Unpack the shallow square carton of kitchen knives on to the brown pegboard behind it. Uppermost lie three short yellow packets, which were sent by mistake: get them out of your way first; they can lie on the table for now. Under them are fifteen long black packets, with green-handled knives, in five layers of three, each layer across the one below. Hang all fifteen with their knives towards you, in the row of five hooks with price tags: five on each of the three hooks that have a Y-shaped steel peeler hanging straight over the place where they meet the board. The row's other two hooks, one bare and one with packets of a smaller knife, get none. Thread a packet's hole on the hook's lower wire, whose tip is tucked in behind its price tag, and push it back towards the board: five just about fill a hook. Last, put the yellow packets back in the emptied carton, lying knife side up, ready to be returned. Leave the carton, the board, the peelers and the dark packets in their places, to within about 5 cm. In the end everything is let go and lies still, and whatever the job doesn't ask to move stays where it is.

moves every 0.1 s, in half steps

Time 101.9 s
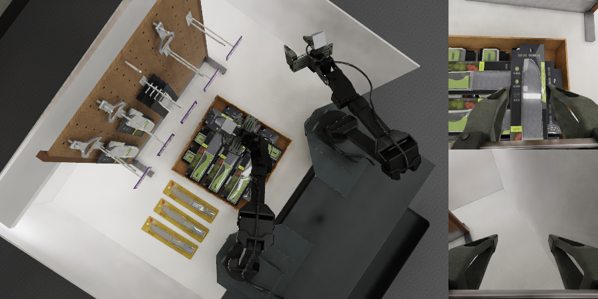C587 R561792356458556572411491456069 L506831285456584531550494587053

L521522503497504495500
L519520504498504497500
L519518504498504497500
L519518504498504497500
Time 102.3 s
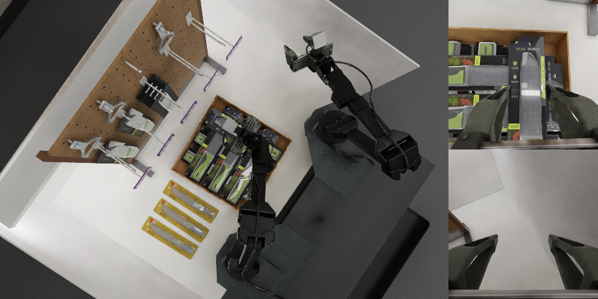C587 R561792356458556572411491456069 L508834285458586530550494587053

L518518502498504494500
L516514502
L511510502
L508506502
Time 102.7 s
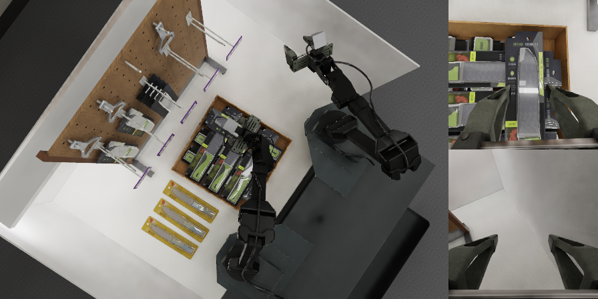C587 R561792356458556572411491456069 L510835285461587530550492586053

L507506500
L506504501
L506504501
L506504501
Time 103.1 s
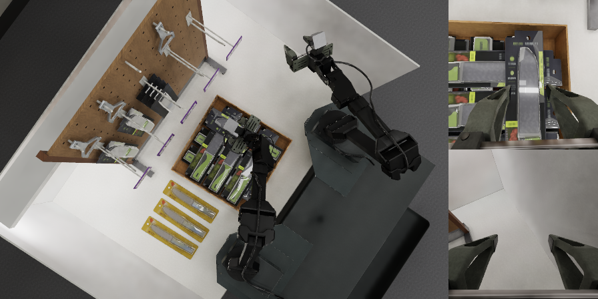C587 R561792356458556572411491456069 L510836285461587530550493586053

L503502501
L503500501
hold
hold
hold
